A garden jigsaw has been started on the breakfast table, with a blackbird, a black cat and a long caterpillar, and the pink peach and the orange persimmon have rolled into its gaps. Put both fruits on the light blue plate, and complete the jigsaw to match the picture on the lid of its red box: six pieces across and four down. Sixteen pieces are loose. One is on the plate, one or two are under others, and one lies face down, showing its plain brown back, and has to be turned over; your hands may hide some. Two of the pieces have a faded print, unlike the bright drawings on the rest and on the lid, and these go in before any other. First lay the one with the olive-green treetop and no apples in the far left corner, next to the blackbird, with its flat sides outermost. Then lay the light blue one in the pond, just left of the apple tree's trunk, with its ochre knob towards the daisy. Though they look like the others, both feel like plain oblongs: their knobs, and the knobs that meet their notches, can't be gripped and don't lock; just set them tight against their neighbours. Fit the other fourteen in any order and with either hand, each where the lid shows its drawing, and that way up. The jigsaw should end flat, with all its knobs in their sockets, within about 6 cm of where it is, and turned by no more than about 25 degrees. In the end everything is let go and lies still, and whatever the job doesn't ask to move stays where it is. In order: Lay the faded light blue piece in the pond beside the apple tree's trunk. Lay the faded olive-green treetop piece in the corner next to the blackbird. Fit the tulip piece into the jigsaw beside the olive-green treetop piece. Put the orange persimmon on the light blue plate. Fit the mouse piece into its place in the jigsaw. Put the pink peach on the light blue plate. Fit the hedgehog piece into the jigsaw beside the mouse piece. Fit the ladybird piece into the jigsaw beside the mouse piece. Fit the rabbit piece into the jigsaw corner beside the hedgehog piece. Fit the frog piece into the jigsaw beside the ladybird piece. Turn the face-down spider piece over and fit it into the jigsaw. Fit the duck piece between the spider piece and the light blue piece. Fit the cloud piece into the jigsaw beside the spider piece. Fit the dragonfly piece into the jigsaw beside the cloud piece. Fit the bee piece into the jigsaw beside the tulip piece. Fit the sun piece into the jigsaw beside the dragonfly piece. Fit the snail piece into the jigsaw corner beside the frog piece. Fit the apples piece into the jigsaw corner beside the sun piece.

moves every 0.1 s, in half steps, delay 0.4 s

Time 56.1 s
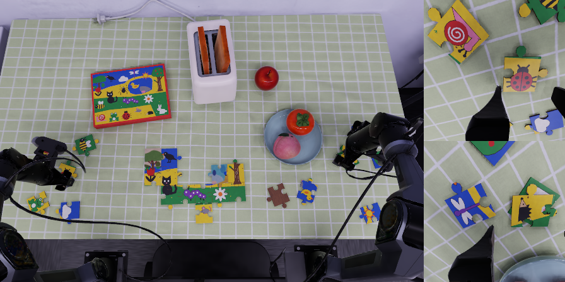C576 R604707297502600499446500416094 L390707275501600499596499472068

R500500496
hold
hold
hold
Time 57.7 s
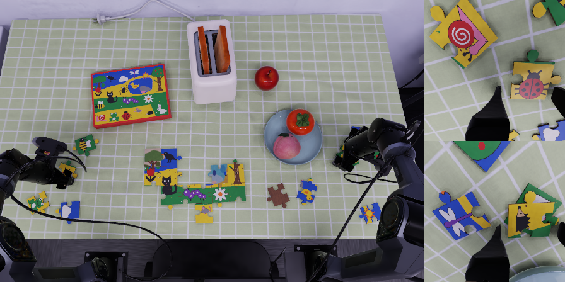C576 R604711294500600499444499417075 L388711276500600501596501473068

L505506494
L503504497
hold
hold
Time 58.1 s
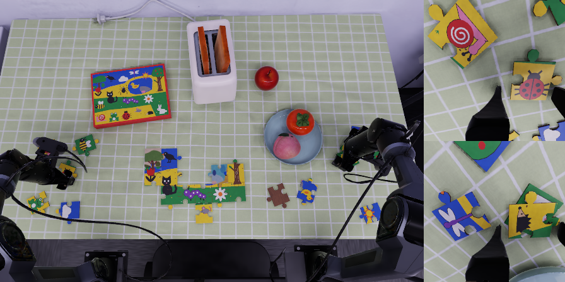C576 R605711294500600499444499417075 L388711276500600500596500473068

R500500500500500500474 L503500499501500498474
R500500500500500500474 L503500499501500498474
R500500500500500500485 L501500498500500500486
R499502497500500500494 L501500498500500500494
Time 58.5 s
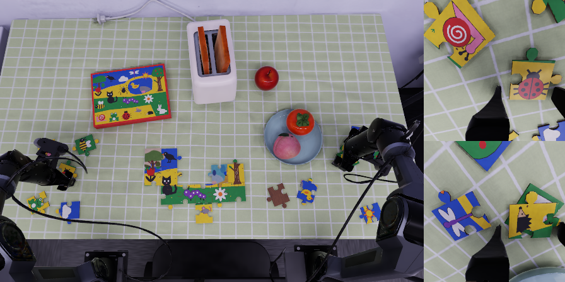C576 R605711295500600499445499417075 L388712275500600500596500472068

R499502497498500499494 L501500498500500500494
R499502497498500499494 L501500498498500499494
R499502497499500502504 L501500498498500499504
hold
